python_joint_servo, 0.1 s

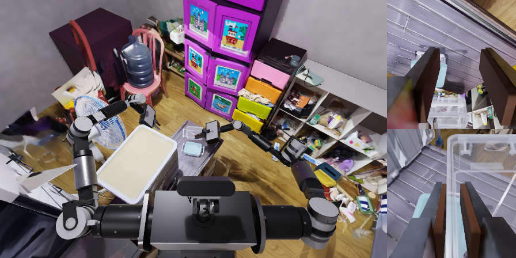R joints -32 81 24 -56 106 52 -67, 586 4 164, 3 85 -53, 100 -3 0, 9. L joints -14 73 40 -59 -152 58 -104, 654 264 182, -2 -47 -88, 100 -5 0, 27. Camera -146 41 1333, 56 -1 -83, 0 -100 1
right.servo_j([-0.551, 1.407, 0.410, -0.982, 1.854, 0.906, -1.169])
right.gripper.move(0.009)
left.servo_j([-0.251, 1.266, 0.707, -1.038, -2.650, 1.010, -1.820])
left.gripper.move(0.027)

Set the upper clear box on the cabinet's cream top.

right.servo_j([-0.436, 1.479, 0.409, -0.903, 1.925, 1.024, -1.181])
right.gripper.move(0.000)
left.gripper.move(0.028)
